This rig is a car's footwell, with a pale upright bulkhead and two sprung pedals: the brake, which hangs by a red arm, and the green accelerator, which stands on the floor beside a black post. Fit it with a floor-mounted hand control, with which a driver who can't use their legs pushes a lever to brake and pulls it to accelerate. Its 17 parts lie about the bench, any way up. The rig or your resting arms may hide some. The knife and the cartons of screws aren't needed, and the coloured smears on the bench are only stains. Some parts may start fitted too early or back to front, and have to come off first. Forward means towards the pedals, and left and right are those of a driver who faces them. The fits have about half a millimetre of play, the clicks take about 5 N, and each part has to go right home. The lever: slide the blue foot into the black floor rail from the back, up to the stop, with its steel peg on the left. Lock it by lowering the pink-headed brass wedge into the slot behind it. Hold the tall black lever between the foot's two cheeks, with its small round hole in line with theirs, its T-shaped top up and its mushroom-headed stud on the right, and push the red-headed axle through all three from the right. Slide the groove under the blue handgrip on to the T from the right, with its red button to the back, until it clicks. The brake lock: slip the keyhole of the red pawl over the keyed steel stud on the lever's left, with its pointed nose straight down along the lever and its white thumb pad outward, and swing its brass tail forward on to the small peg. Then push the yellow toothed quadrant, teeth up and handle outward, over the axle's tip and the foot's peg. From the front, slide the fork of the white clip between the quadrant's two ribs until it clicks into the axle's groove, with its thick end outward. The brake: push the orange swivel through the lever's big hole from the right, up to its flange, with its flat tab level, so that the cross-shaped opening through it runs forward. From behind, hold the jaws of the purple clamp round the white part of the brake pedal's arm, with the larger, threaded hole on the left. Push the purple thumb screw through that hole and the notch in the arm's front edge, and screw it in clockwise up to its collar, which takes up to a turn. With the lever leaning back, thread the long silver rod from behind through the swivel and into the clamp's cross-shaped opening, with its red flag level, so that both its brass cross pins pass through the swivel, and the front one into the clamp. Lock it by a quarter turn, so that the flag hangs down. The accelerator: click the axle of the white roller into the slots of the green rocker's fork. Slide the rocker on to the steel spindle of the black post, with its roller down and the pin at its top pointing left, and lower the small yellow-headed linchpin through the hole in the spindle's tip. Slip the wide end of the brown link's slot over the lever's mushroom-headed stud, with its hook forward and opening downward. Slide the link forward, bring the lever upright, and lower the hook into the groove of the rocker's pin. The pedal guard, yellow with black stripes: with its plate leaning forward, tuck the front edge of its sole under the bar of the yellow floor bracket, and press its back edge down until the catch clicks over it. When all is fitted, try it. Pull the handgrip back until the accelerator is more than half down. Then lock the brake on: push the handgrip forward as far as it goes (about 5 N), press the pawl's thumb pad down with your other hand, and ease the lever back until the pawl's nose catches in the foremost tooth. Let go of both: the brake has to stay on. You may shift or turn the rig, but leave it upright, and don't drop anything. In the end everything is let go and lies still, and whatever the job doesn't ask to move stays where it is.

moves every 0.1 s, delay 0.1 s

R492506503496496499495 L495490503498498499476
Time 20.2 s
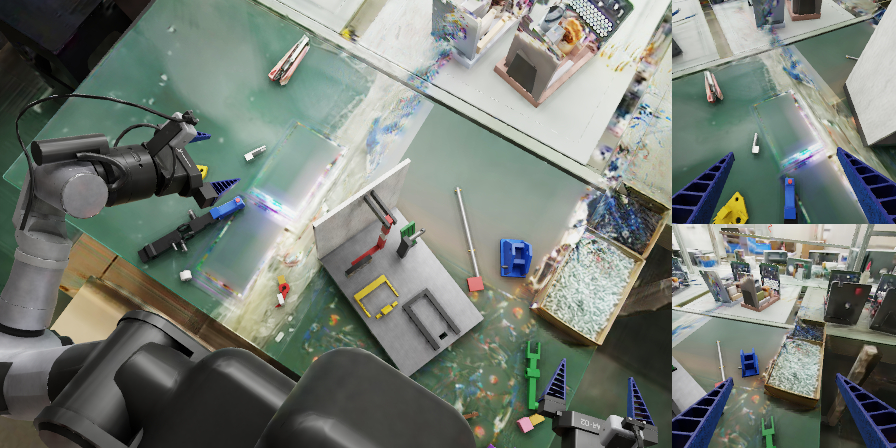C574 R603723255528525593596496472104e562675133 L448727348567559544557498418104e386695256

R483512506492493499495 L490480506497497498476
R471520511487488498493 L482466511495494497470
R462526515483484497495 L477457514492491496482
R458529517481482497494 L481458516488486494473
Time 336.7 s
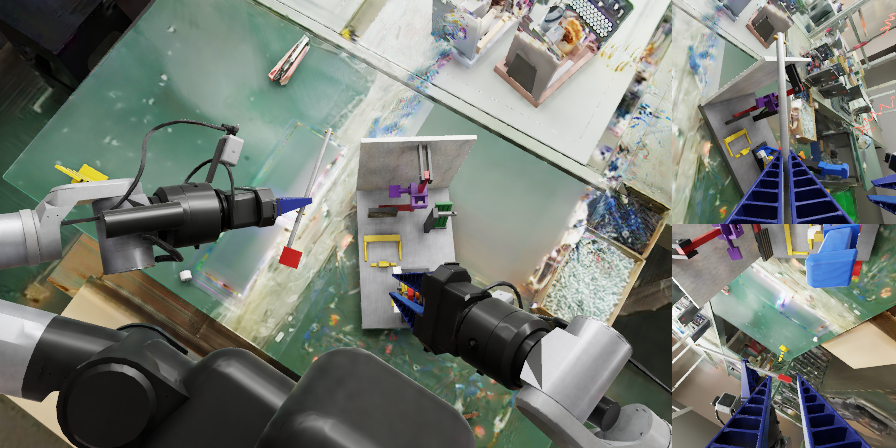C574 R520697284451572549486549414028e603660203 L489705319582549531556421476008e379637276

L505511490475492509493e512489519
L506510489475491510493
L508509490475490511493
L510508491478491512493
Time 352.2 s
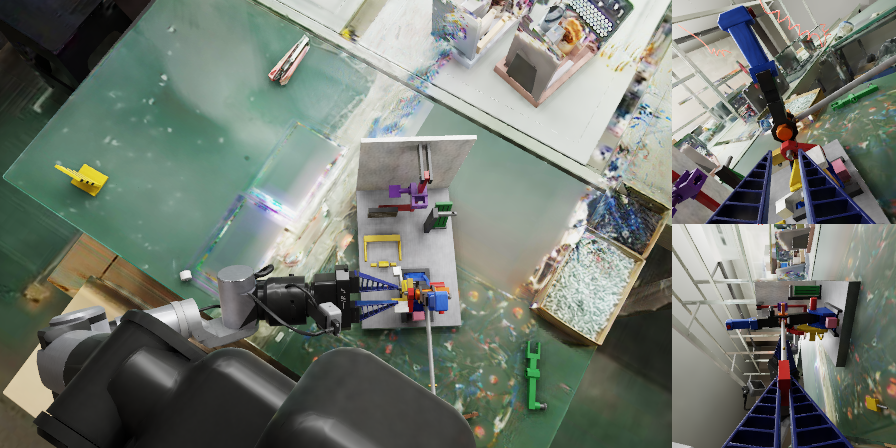C574 R543744232497498600501600502010e566685140 L527743287600499503503555416028e404711260

hold
L506500501
L512500501
L511499500500500500500
L509500500
L509500500
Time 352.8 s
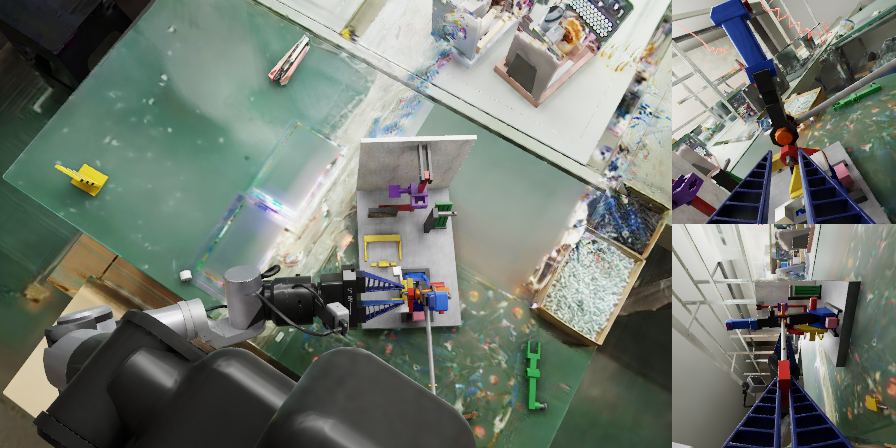C574 R543744232497498600501600502010e566685140 L531744287600499503503555416028e406712261

L508499501
L504499501
L504499500
L505499500
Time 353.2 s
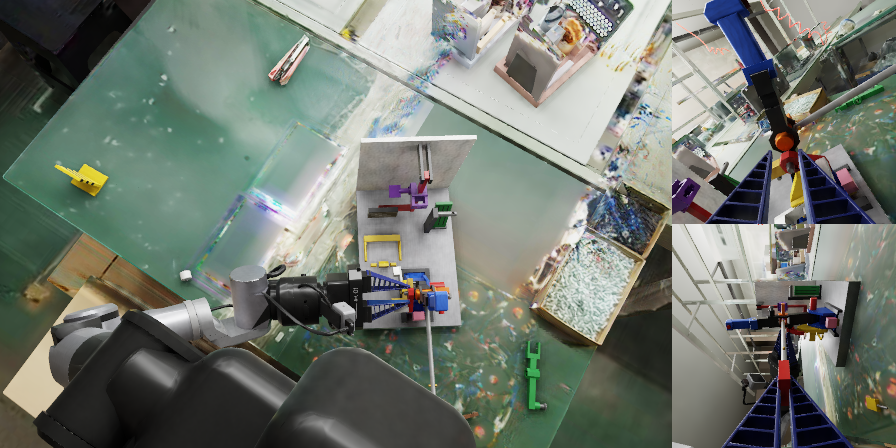C574 R543744232497498600501600502010e566685140 L533743287600499503503555416028e407713261

L506499500
L504500500
L504500500
L505499501
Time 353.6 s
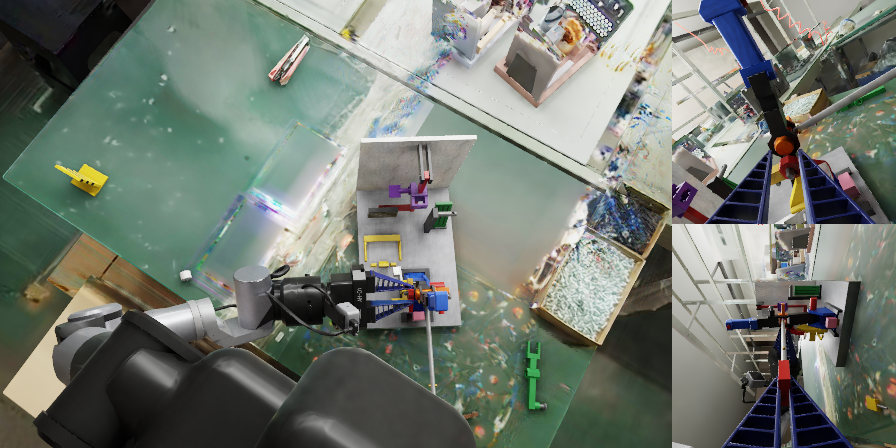C574 R543744232497498600501600502010e566685140 L535744287600499503503555416028e408713262

L504499500500500500494
L502499500500500500494
L500499500500500500489
L500499500500500500489
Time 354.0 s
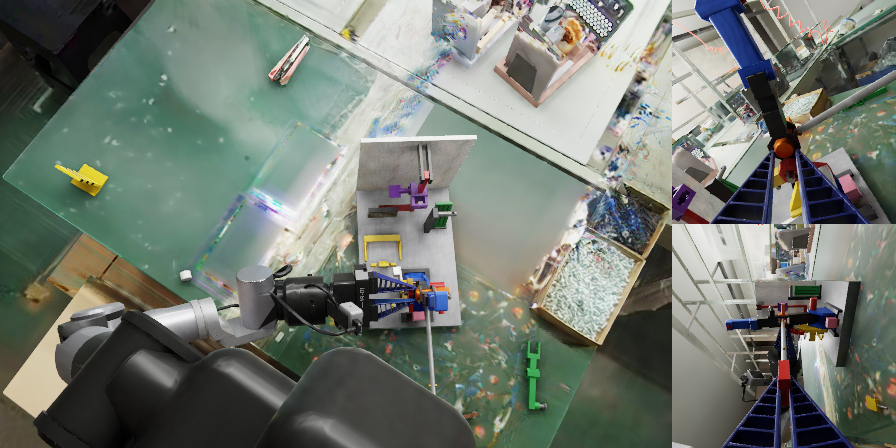C574 R543744232497498600501600502010e566685140 L536743287600499504503555416020e409713262

L500499500500500500490
L500500500500500500494
L500500500500500500494
L500500500500500500494
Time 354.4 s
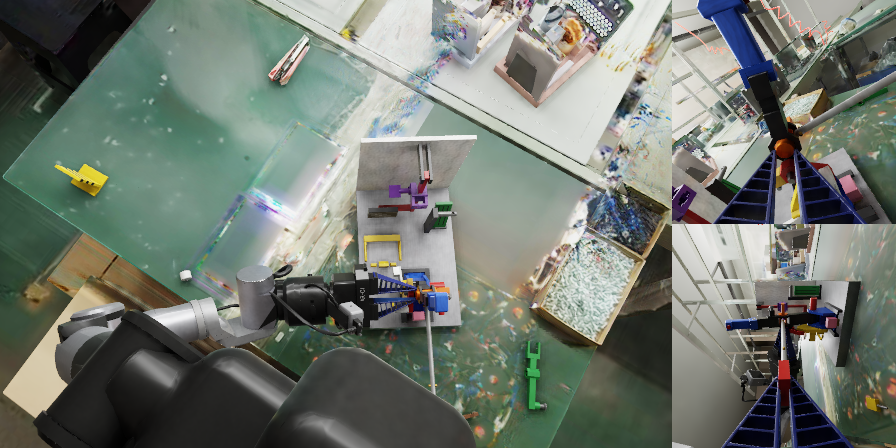C574 R543744232497498600501600502010e566685140 L536743288600499504503555416020e409713262

L500500500500500500504
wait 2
R501500501
R502500501500499501491
R501500502
R500500502
R500501502
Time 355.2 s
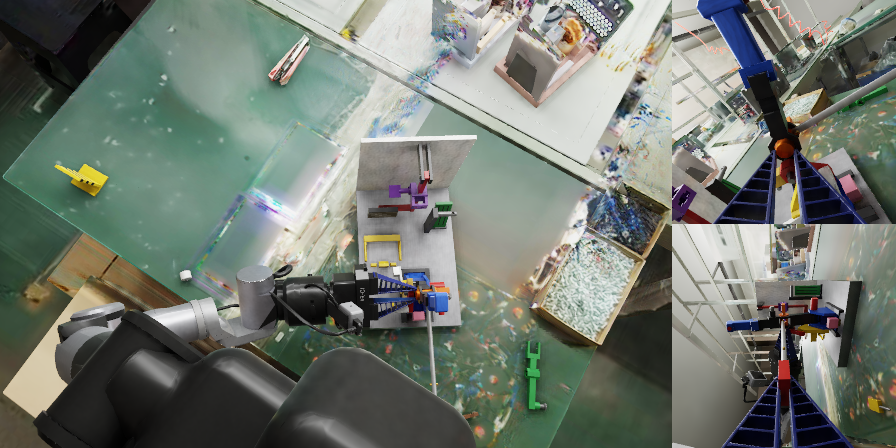C574 R543744233497498600499600502010e566685140 L536743288600499504503555416020e409713262

R500501503
R500501502
hold
hold
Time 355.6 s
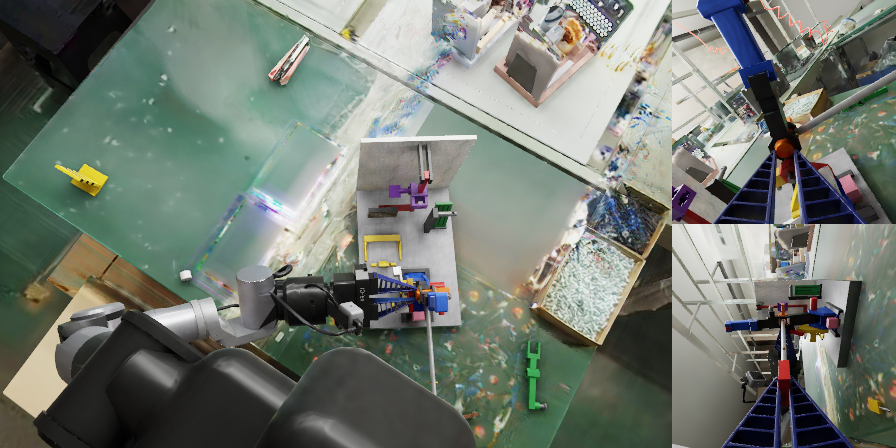C574 R544744233496498600500600502010e566685140 L536743288600499504503555416020e409713262

R499500501
hold
R500499501
hold
hold
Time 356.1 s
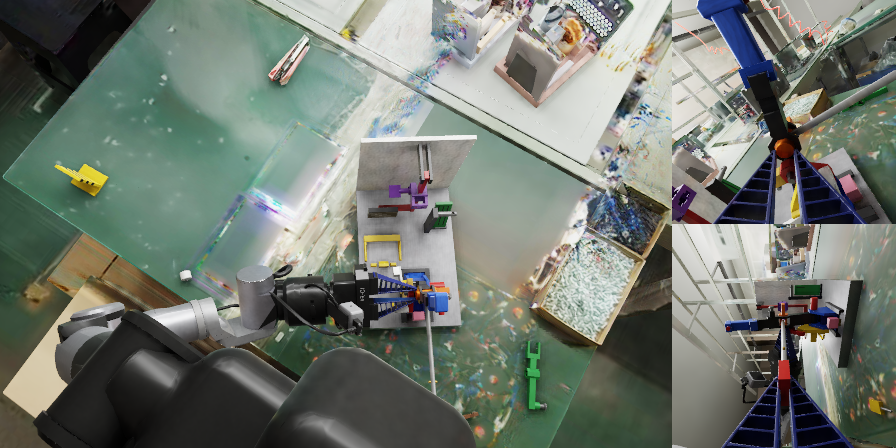C574 R543744234496498600499600502010e566685140 L536743288600499504503555416020e409713262

R501501500
hold
R500501502
R500501503
R500500503
R500499504
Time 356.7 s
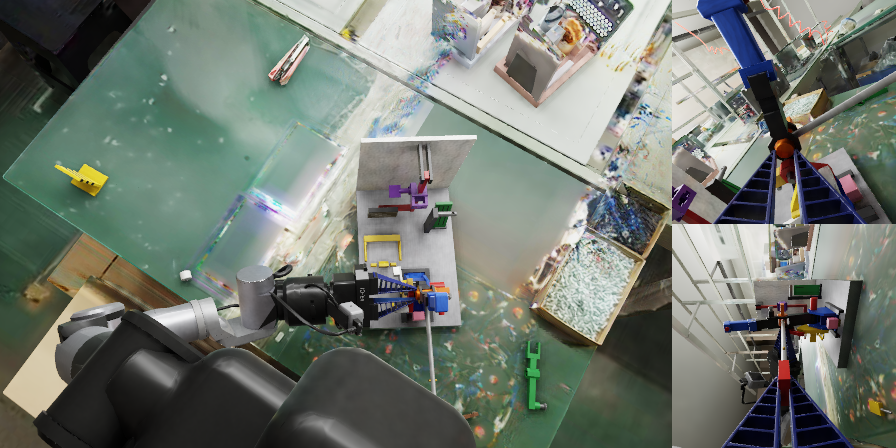C574 R543744234496498600500600502010e566686141 L536743288600499504503555416020e409713262

R500500504
R500500504
R500500504
R500500504
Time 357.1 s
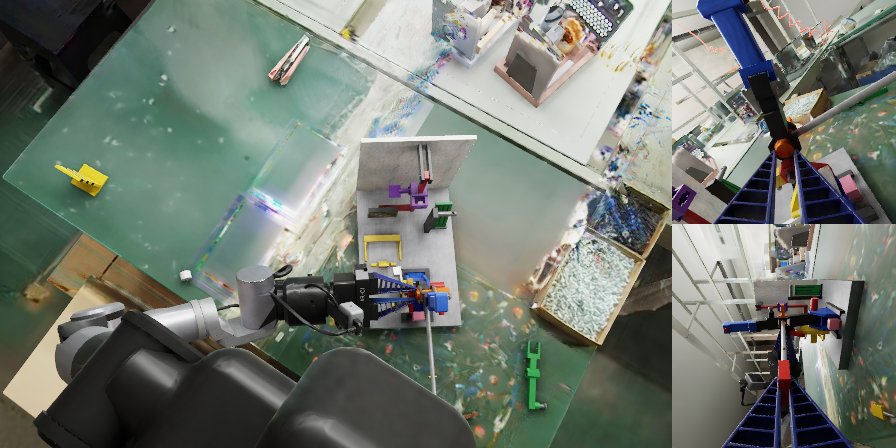C574 R543744236496498600500600502010e567686141 L536743288600499504503555416020e409713262

R499500503
R499500503
R500500502
hold
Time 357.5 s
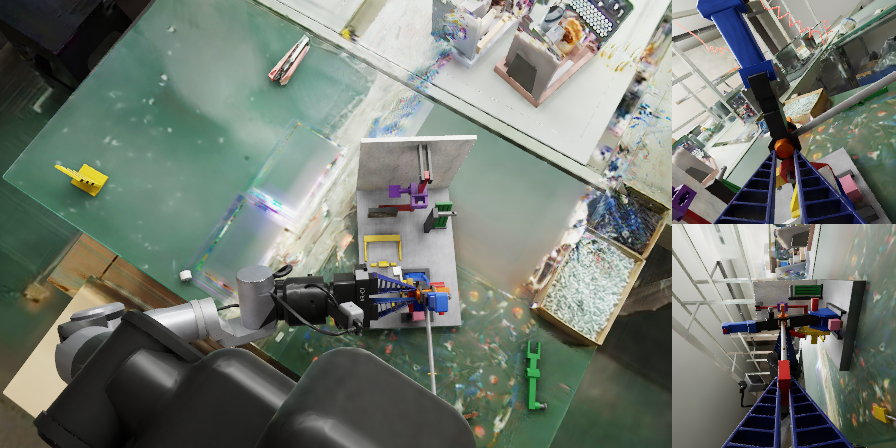C574 R543744237496498600500600502010e567687141 L536743288600499504503555416020e409713262

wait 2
R499500510
R499499520
R499499525
R499499524
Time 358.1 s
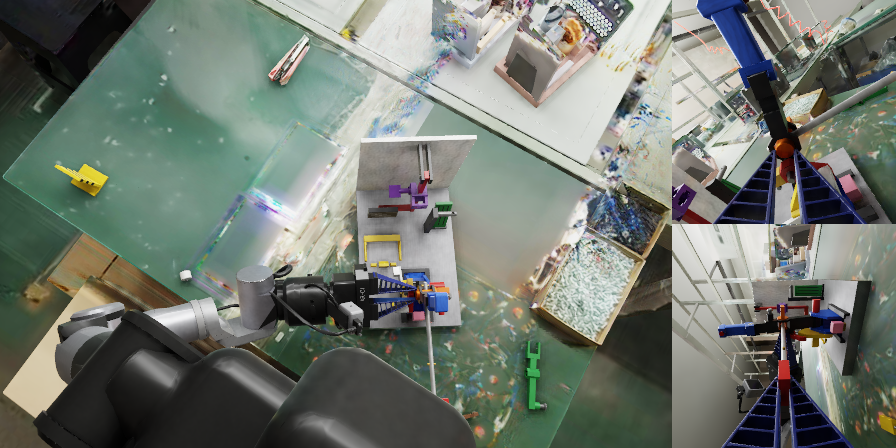C574 R543744244496498600500600502010e567689143 L536743288600499504503555416020e409713262

R498499524
R498499524
R499499524
R499499524
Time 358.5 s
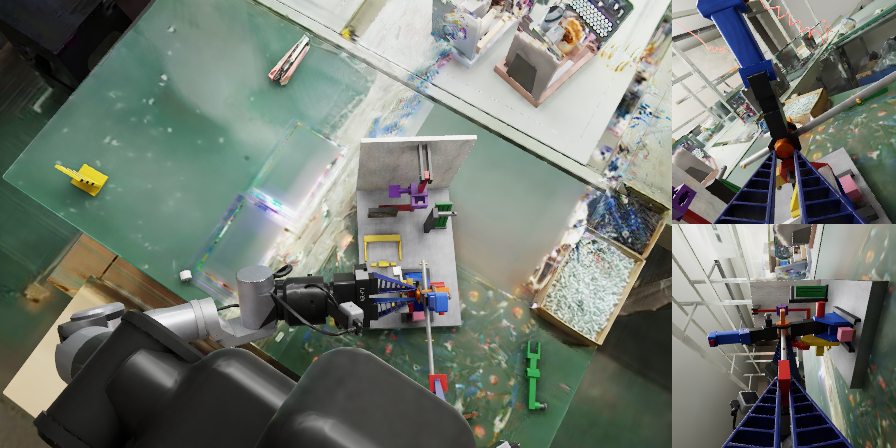C574 R543744254496498600500600502010e567692146 L536743288600499504503555416020e409713262

R499499524
R499499523
R499499521
R499499518
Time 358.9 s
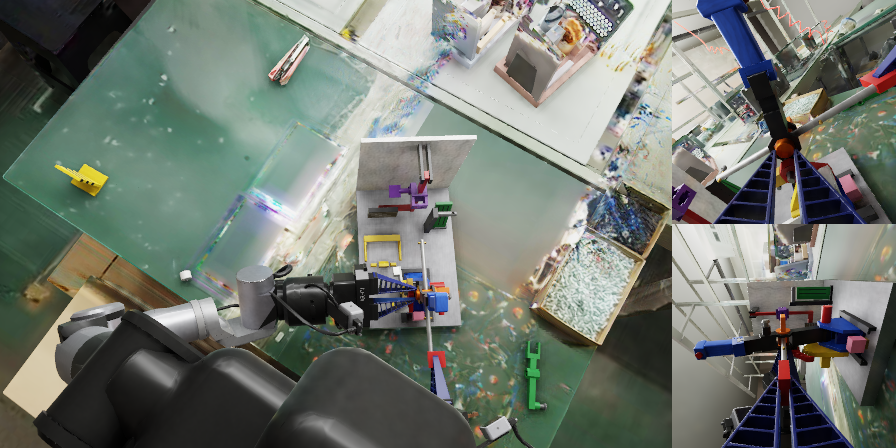C574 R542744263496498600500600502010e566696149 L536743288600499504503555416020e409713262

R499499514
R499500511
R499500509
R500500508
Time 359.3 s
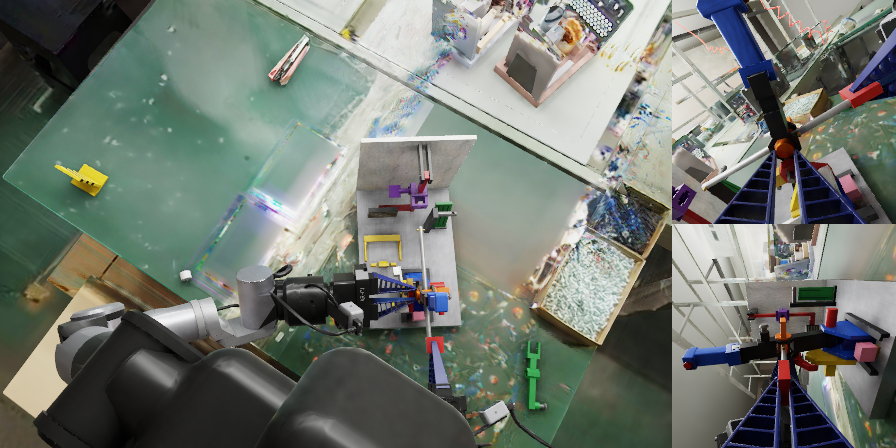C574 R542744268496498600499600502010e566699152 L536743288600499504503555416020e409713262

R500500507
R500499507
R499500507
R500500507
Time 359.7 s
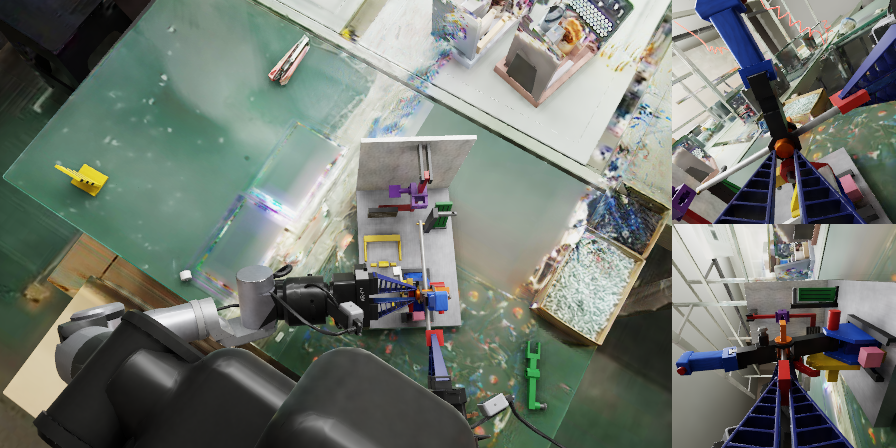C574 R542744271496498600500600502010e566700153 L536743288600499504503555416020e409713262

R500500507
R499500507
R500500504
R500500504
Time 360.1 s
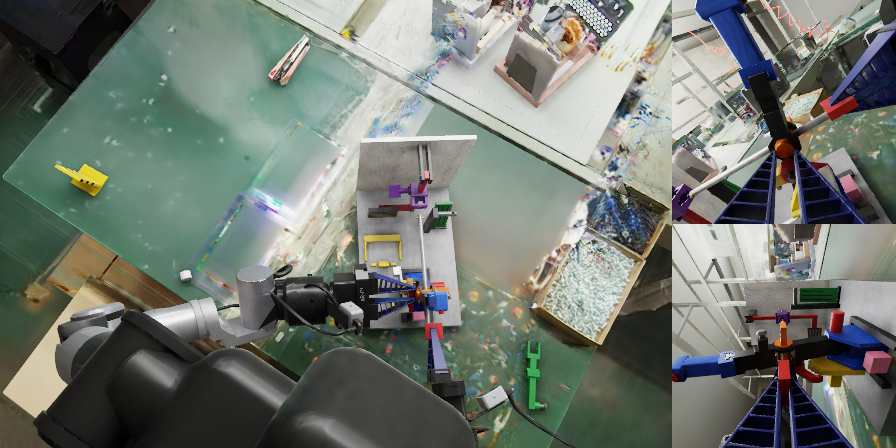C574 R542743273496498600499600502010e565701154 L536743288600499504503555416020e409713262

R500500505
R500500504
R500500503
R500500504
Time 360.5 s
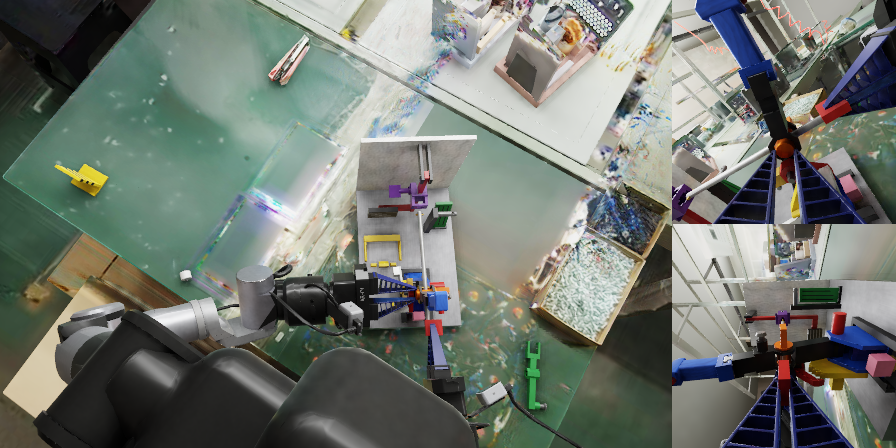C574 R542743275496498600499600502010e565702155 L536743288600499504503555416020e409713262

R500500503
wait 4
R501500500
R501500502
R501500504
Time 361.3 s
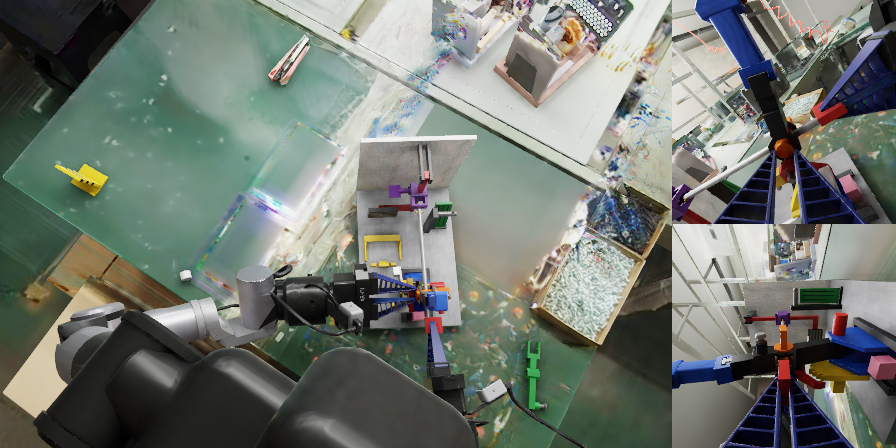C574 R542743276496498600500600502010e565703156 L536743288600499504503555416020e409713262

R500500503
hold
hold
hold
hold
R500500501
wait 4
R500500502
R500500504
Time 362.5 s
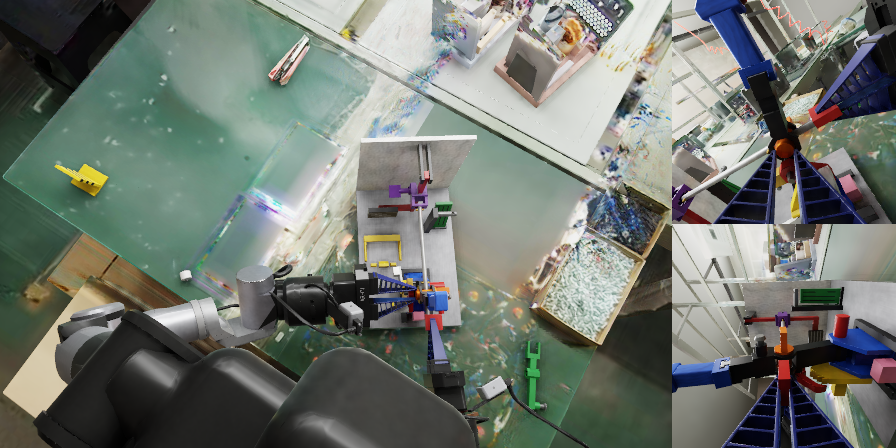C574 R542743277496498600500600502010e565703157 L536743288600499504503555416020e409713262

R500500504
R500500503
R500500503
R500500504
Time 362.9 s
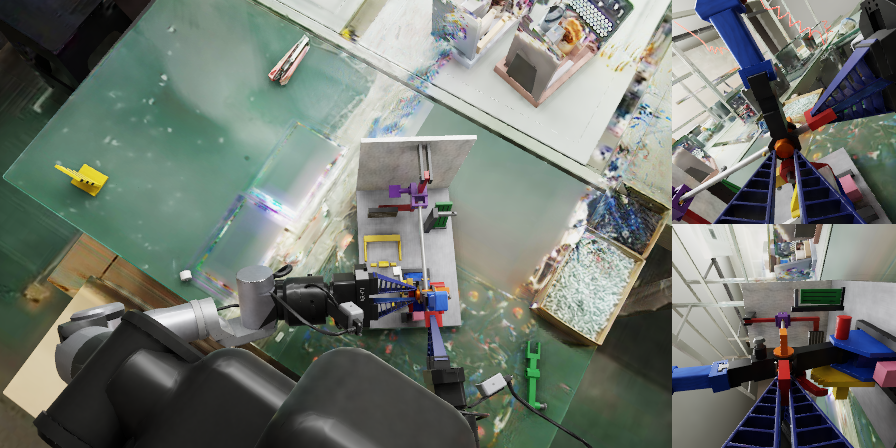C574 R542743279496498600500600502010e565704157 L536743288600499504503555416020e409713262

R500500504
R500500504
R500500503
R500500503
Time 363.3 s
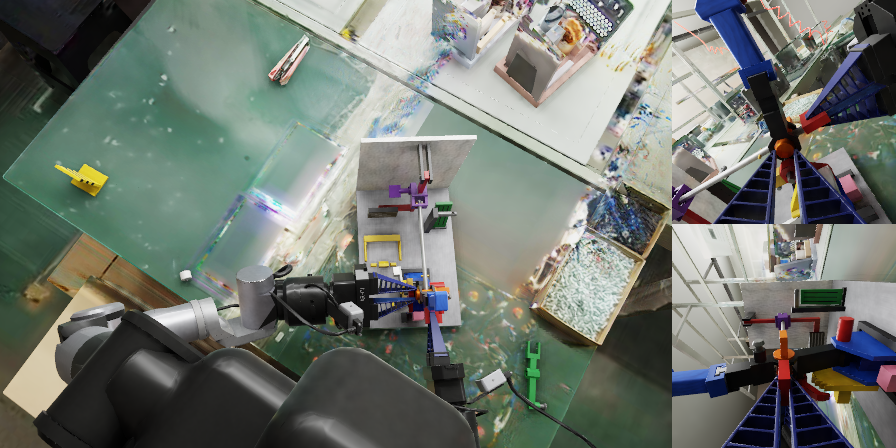C574 R542743280496498600500600502010e565705158 L536743288600499504503555416020e409713262

R500500504
R500500504
R500500502
hold
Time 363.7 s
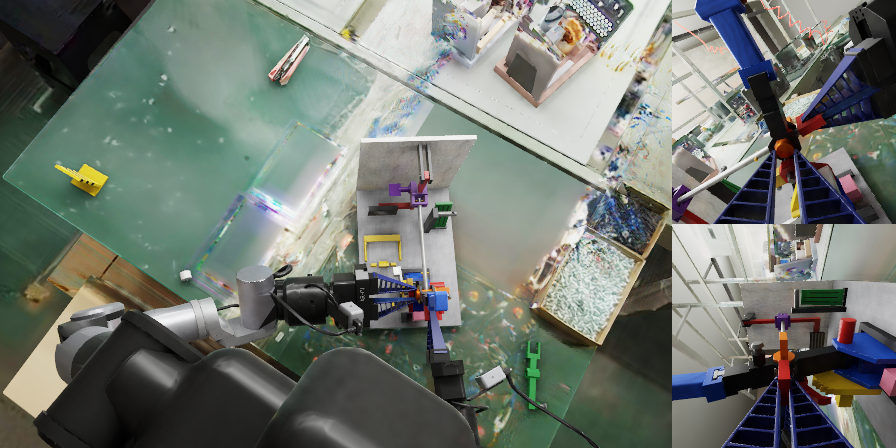C574 R542743282496498600500600502010e565705159 L536743288600499504503555416020e409713262

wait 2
R500501500499500514491
R500502500498499528491
R499503500499499531491
R499503500499499531491
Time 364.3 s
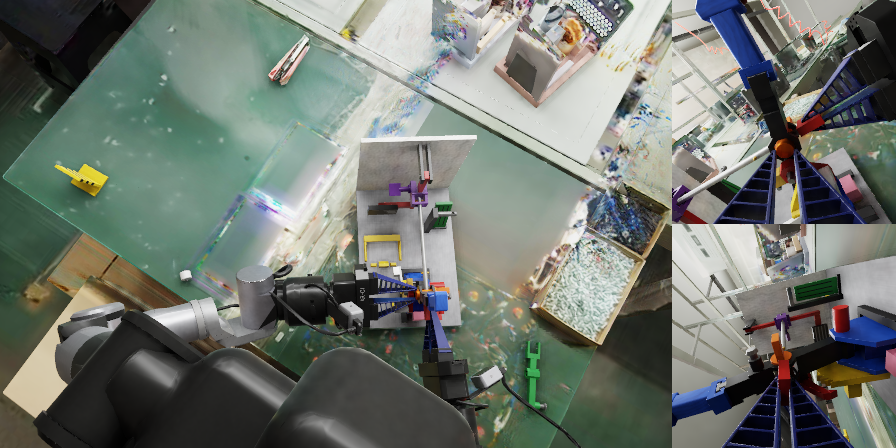C574 R542744282497498600467594501010e567705162 L536743288600499504503555416020e409713262

R498502500498499532491
R498502499498499531491
R497502499498499531491
R497502500498499531491
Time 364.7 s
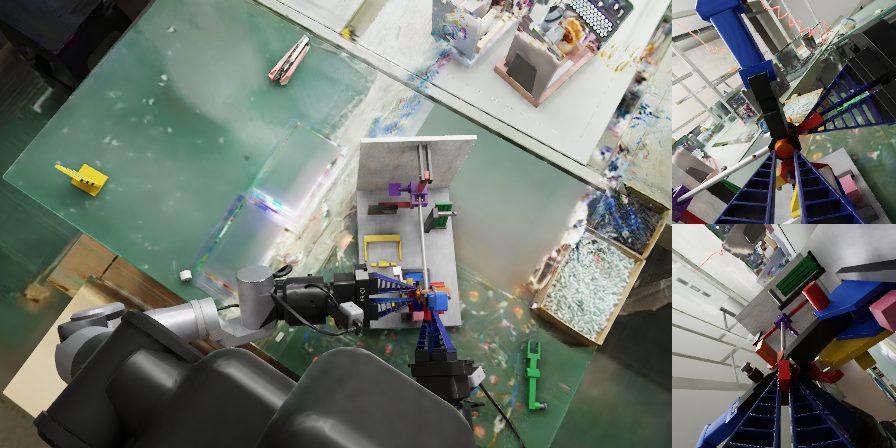C574 R541745282497498600427568499010e569706165 L536743288600499504503555416020e409713262

R497502500498499531491
R497502499498499531491
R496502499498499530491
R496501500498499530491
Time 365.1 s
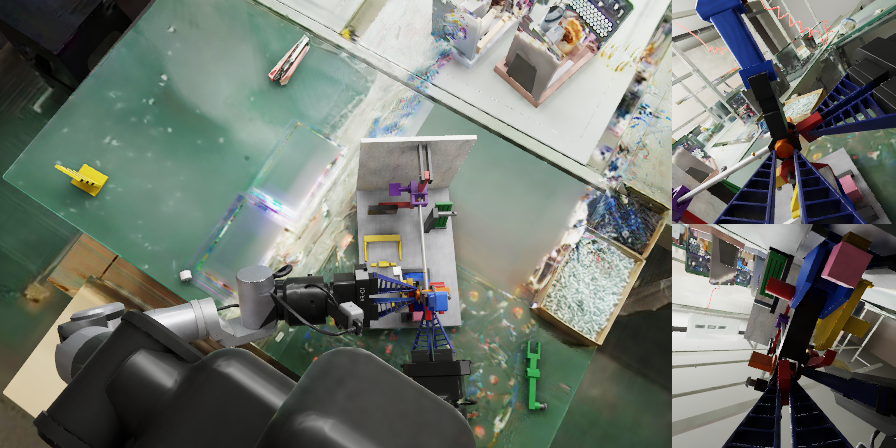C574 R541745282497498600404527497010e570707168 L536743288600499504503555416020e409713262

R497501500498499524491
R497501499499499519491
R498500499500500510491
hold
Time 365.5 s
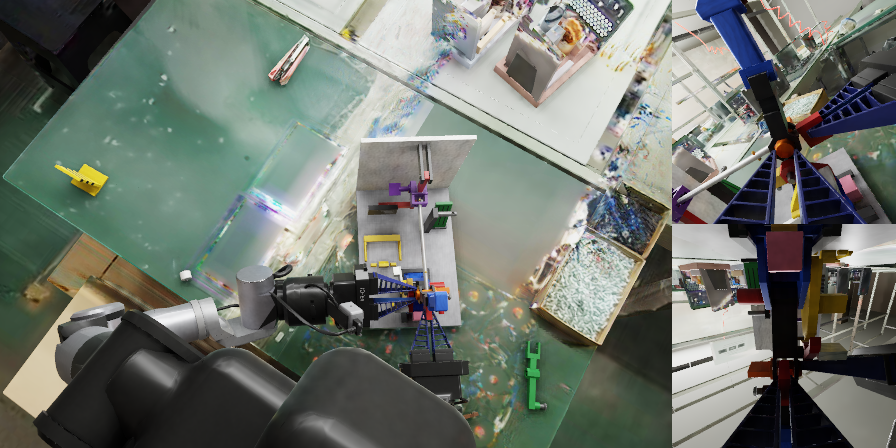C574 R540745282497498600400499497010e570707169 L536743288600499504503555416020e409713262

hold
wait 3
R501500500
R501500500500500500520
R500500500500500500520
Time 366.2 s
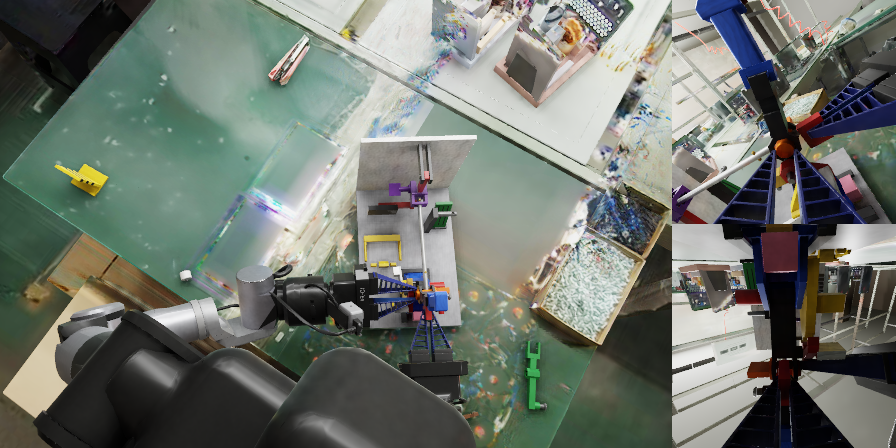C574 R540745282497498600400499497014e570707170 L536743288600499504503555416020e409713262

R500500500500500500515
hold
hold
hold
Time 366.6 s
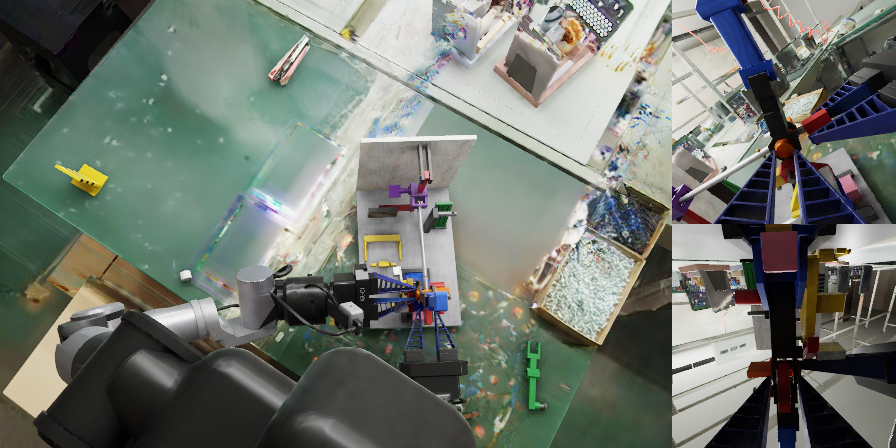C574 R540745282497498600400499497028e570707169 L536743288600499504503555416020e409713262

hold
R501500496
R501500493
R500501488
R500500486
R500501491
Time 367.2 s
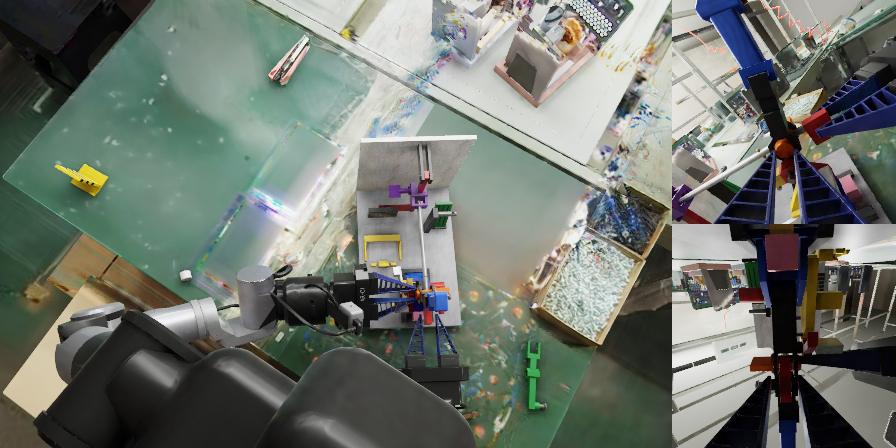C574 R540745278497498600400499497028e570706168 L536743288600499504503555416020e409713262

R500500493
R500500491
R500501490
R500501492
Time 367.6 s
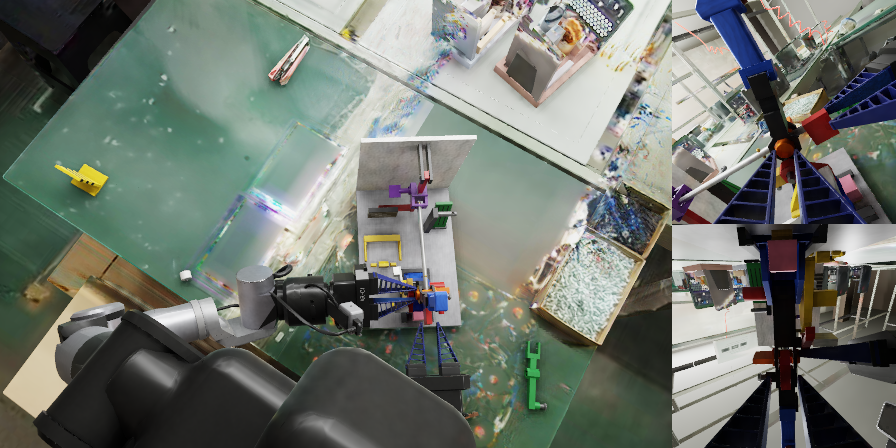C574 R541745275497498600400499497028e570705166 L536743288600499504503555416020e409713262

R500501494
R500500494
R500500494
R499500497 L499500500
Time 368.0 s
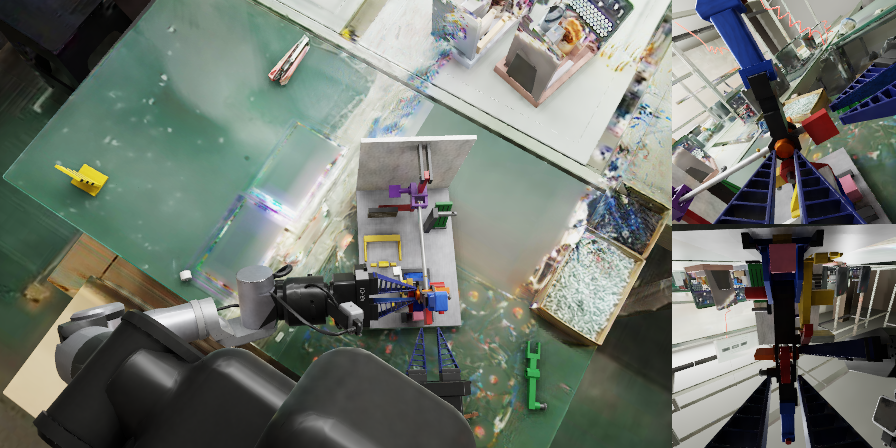C574 R541745273497498600400499497028e570705165 L536743288600499504503555416020e409713262

R499501499 L498500500
L498500499
L497500499
L498500500
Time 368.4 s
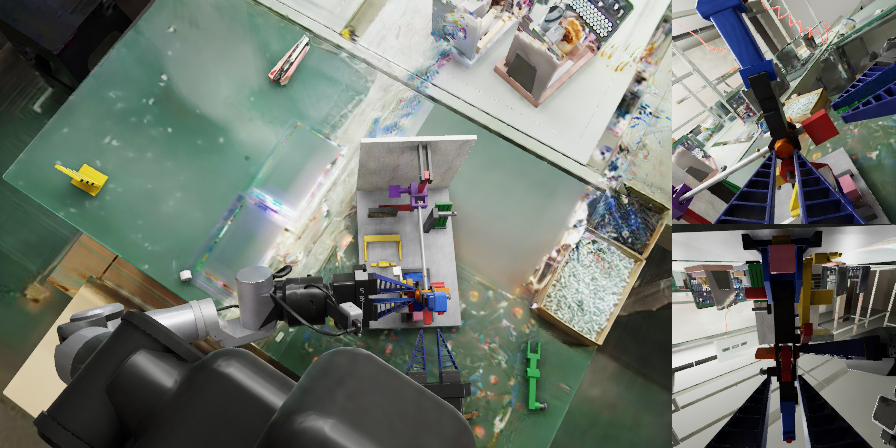C574 R541745272497498600400499497028e571704165 L535743287600499504504555416020e409713262

hold
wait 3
L500500500
L500500500500500500514
L500501500500500500512
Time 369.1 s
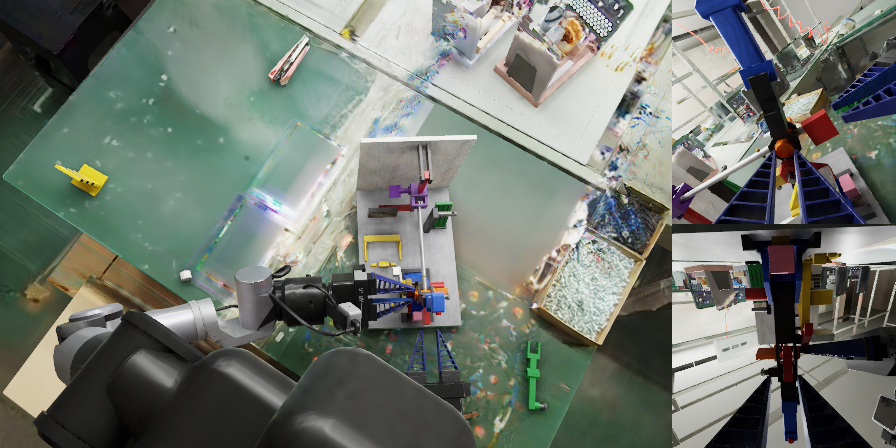C574 R540745272497498600400499497028e570704165 L535743287600499504503555416023e408713262

L500501500500500500507
hold
hold
hold
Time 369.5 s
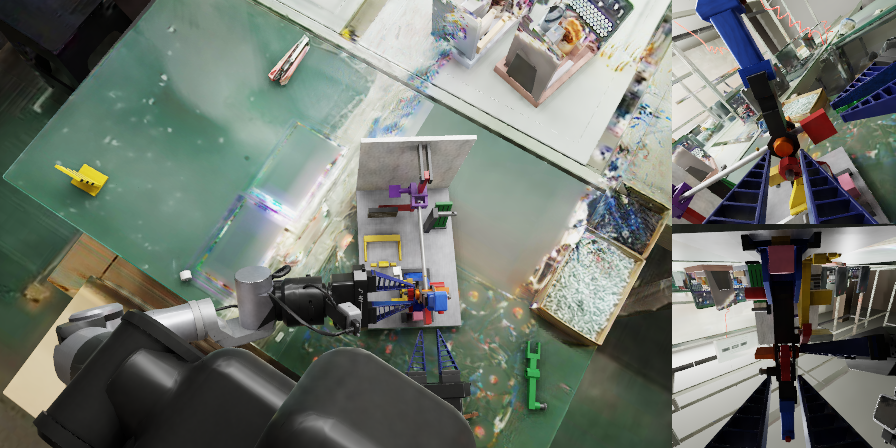C574 R540745272497498600400499497028e570704165 L535743287600499504503555416031e408713261

L498499500
L495499500
L491500500
L489501500
L485500499
L482500499
